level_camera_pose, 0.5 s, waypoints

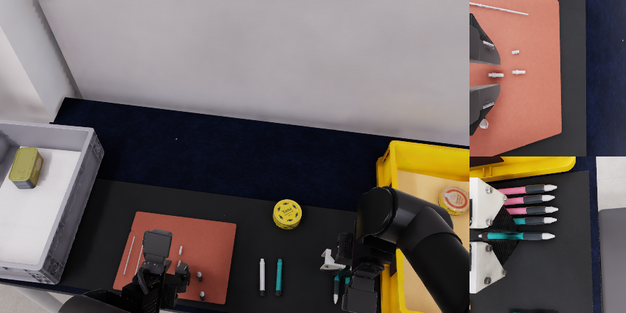R 247 982 321, 2 99 11, -98 0 19, 10. L -139 958 328, 12 77 63, 98 0 -18, 25. Camera 1001, 0 83 55, 100 0 0
R562746330502599511402500519010 L465740332512577563598500482025

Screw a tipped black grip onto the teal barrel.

R562746329502599510402500519022 L465740332512577563598500482026
